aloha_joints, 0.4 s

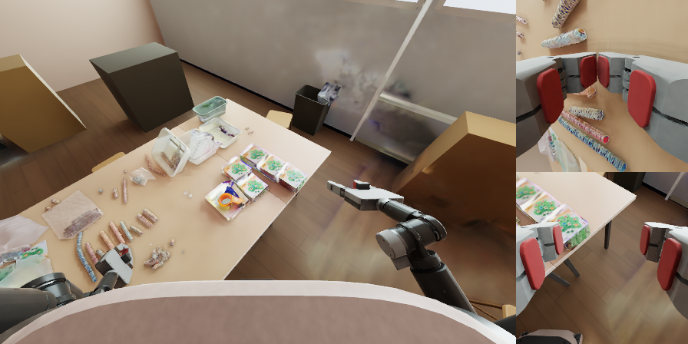R joints -105 91 -117 124 -26 -66 -157, 536 -398 326, 74 1 -67, 1 -100 -1, 105. L joints -93 -80 138 15 118 41 -123, 325 700 10, 54 45 -71, -56 -44 -70, 12. Torso joints 316. Base. Camera 80 -1 1007, 61 0 -79, 0 -100 0
[-1.622, -1.396, 2.402, 0.258, 2.061, 0.721, -2.148, 0.12, -1.839, 1.581, -2.049, 2.165, -0.456, -1.151, -2.746, 0.99, 0.316, 0.000, 0.000, 0.000]

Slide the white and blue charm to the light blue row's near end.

[-1.645, -1.420, 2.390, 0.272, 2.026, 0.705, -2.119, 0.11, -1.839, 1.581, -2.049, 2.165, -0.456, -1.151, -2.746, 0.99, 0.316, 0.000, 0.000, -0.001]
